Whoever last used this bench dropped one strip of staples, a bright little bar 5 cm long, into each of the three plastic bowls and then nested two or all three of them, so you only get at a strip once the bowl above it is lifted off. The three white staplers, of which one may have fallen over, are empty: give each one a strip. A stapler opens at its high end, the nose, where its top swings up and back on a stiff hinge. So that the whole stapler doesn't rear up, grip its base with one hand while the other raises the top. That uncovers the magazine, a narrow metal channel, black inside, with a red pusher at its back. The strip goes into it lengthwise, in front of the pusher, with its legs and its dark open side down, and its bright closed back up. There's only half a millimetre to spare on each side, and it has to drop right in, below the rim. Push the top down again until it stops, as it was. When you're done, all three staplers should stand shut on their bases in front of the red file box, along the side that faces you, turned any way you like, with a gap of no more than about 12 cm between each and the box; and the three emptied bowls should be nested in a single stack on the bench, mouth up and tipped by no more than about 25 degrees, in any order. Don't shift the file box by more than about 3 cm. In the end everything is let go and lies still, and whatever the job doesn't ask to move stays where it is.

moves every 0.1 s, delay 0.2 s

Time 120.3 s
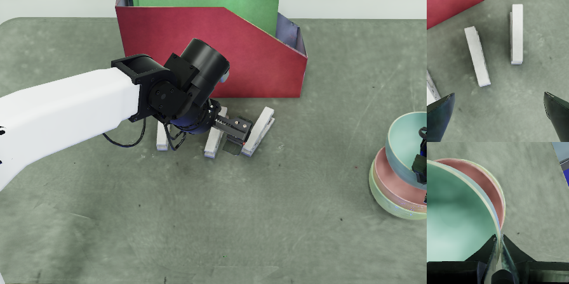C551 R576635339505599512450512414003 L495637369528584547586500450087

L496493493
L497494494
L498495496
L499496498
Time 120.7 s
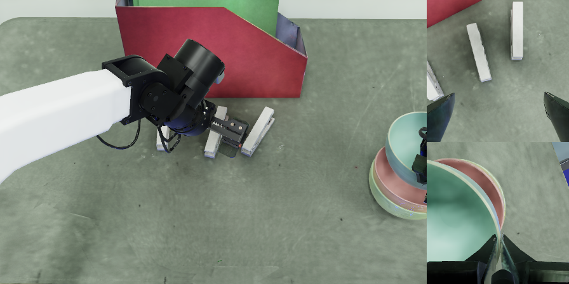C551 R576635339505599512450512414003 L494636367528584547586500450087

L500496498
L500496498
L500496499
L500497499
L500498499
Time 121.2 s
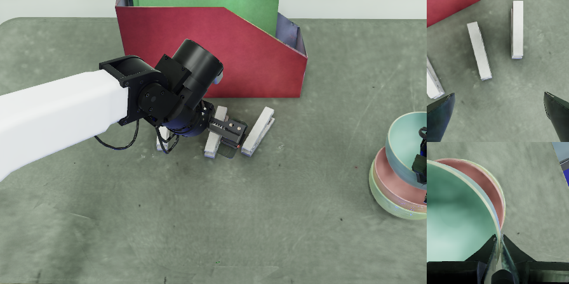C551 R576635339505599512450512414003 L493635367528584547586500450087

hold
hold
hold
hold
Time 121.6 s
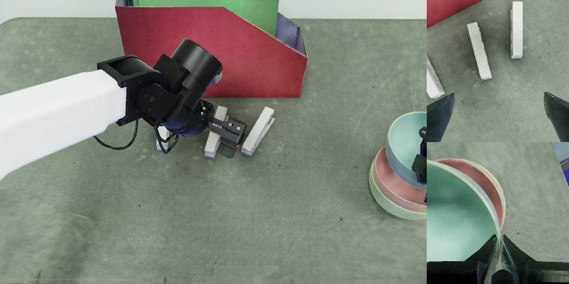C551 R576636339505599511450512414003 L493635367528584547586500449087

R500511500
R500522501
R500529502
R500528504
R500524504
R500521504
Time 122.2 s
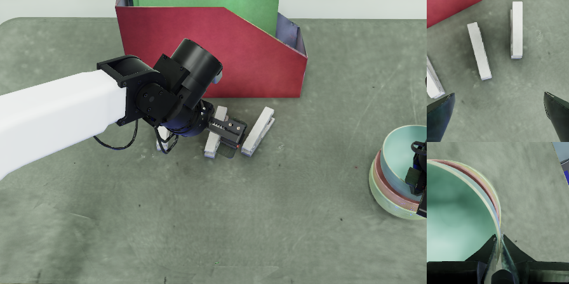C551 R576645338505599510450511414003 L493635367528584547586500449087

R500512503
R500505502
R499502500500500500520
R499502499499500500520
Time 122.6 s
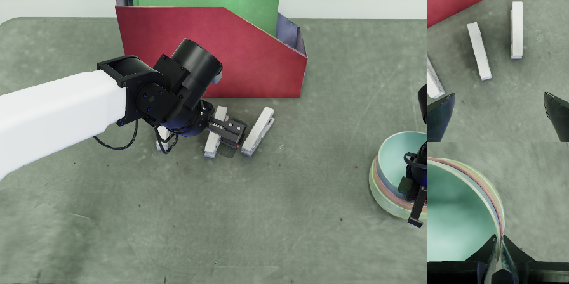C551 R577650339505599513450514414003 L493635367528584547586500449087

R499502499499500500515
hold
hold
hold
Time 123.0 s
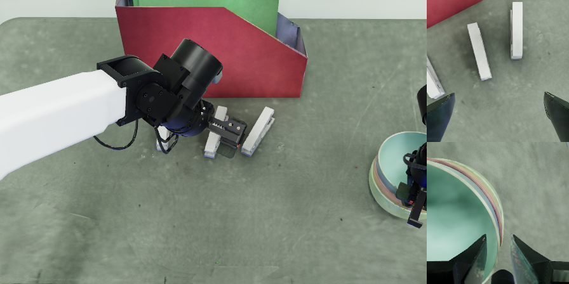C551 R576650339505599512450513414022 L493635367528584547586500449087

hold
R496485497500500500540
R491469495500500500540
R485469490500501500540
R482481486499501500533
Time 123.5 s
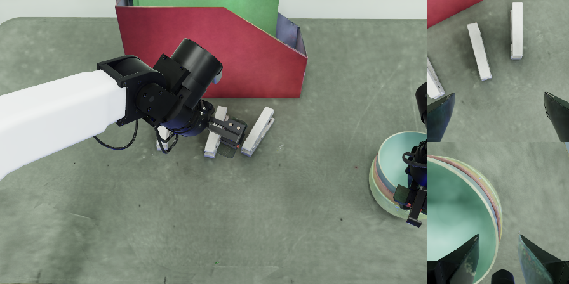C551 R575645339505599513451514414055 L493635367528584547586500449087

R480488484498501499521
R480488487499502499508
R481489487
R481489486
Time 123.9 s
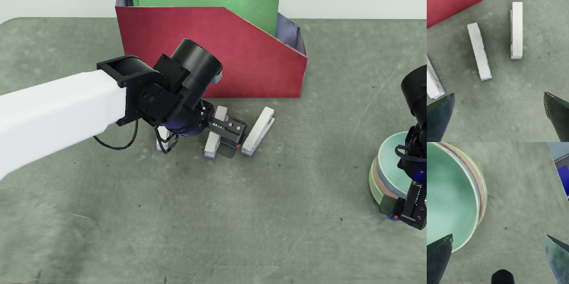C551 R565639334504599512451513414087 L493635367528584547586500449087

R489493491
R490494492
R489494492
R488493492
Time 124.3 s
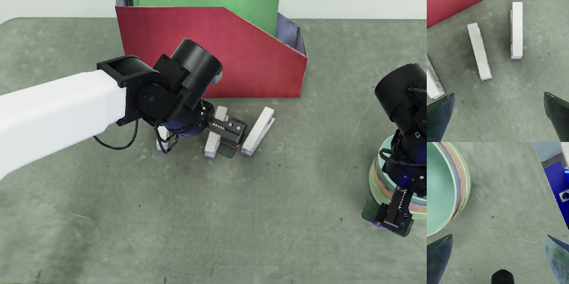C551 R560636331505599512450513414087 L493635367528584547586500449087

R495495495
R496495496
R495495496
R495496495
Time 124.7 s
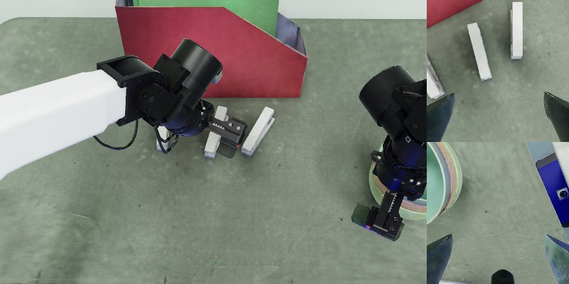C551 R556635329505599512450513414087 L493635367528584547586500449087

R496496495
R495496496
R495496496
R497497497
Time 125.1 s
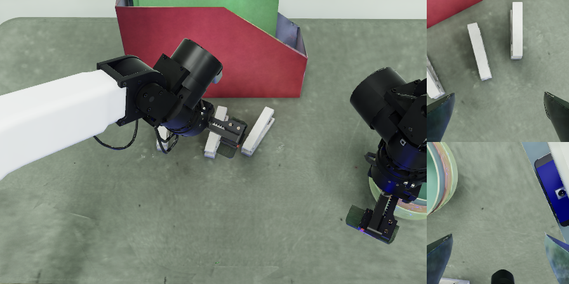C551 R553633327505599512450513414087 L493635367528584547586500449087

R500498498
R501498499
R501498499
R501499499
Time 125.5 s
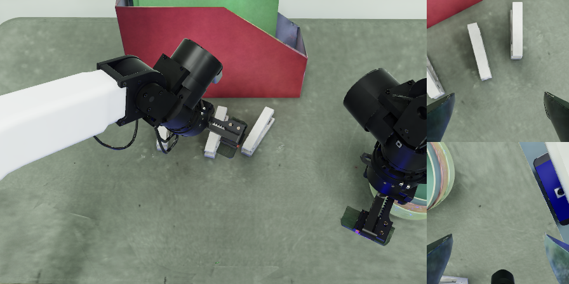C551 R552633327505599512450513415087 L493635367528584547586500449087

R502499499
hold
hold
hold
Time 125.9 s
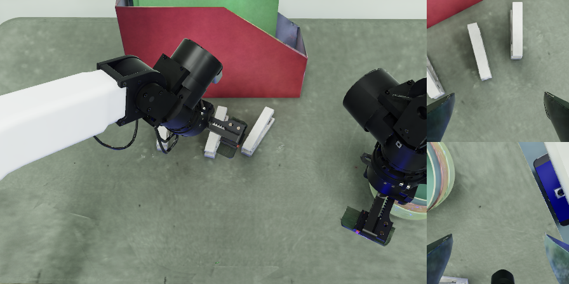C551 R553633327505599512450513415087 L493635367528584547586500449087

hold
hold
hold
hold
